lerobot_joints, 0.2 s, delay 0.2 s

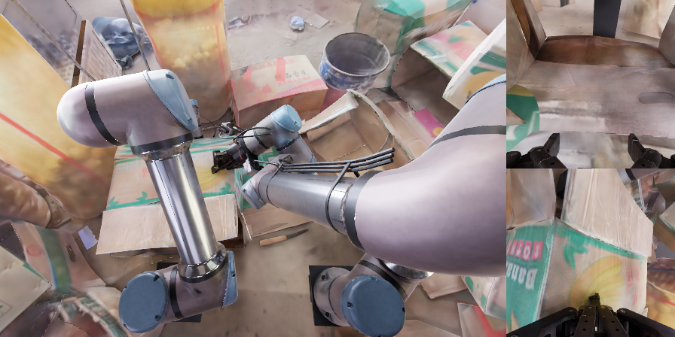R joints -47 -108 -128 -4 131 42, 366 146 316, -16 74 -65, -15 64 76, 0. L joints -75 -138 -94 -81 95 6, 461 261 73, -67 -9 -73, -14 99 0, 88. Camera 75 0 941, 43 2 -90, 2 -100 -2
{"right_j1.pos": -47.3, "right_j2.pos": -108.1, "right_j3.pos": -128.0, "right_j4.pos": -3.9, "right_j5.pos": 131.2, "right_j6.pos": 41.9, "right_grip.pos": 0, "left_j1.pos": -74.9, "left_j2.pos": -137.9, "left_j3.pos": -94.5, "left_j4.pos": -80.6, "left_j5.pos": 95.3, "left_j6.pos": 6.0, "left_grip.pos": 100}

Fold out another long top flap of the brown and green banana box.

{"right_j1.pos": -47.2, "right_j2.pos": -108.2, "right_j3.pos": -128.1, "right_j4.pos": -4.0, "right_j5.pos": 130.8, "right_j6.pos": 41.9, "right_grip.pos": 0, "left_j1.pos": -74.9, "left_j2.pos": -139.7, "left_j3.pos": -93.0, "left_j4.pos": -79.9, "left_j5.pos": 95.2, "left_j6.pos": 6.0, "left_grip.pos": 100}
